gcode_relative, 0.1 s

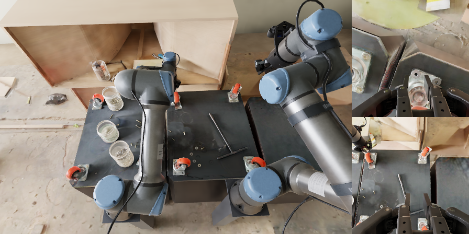R 380 -326 551, 46 2 -89, 2 -100 -1, 23. L 740 42 45, -1 0 -100, 37 -93 -1, 26. Camera -184 28 1089, 56 0 -83, -4 -100 -2

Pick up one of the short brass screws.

T1 G91 G1 X20.2 Y19.7 Z-27.8 A0.4 B1.7 C0.5 S22.2
T2 G91 G1 X0.0 Y0.0 Z0.0 A0.0 B0.0 C0.0 S26.8
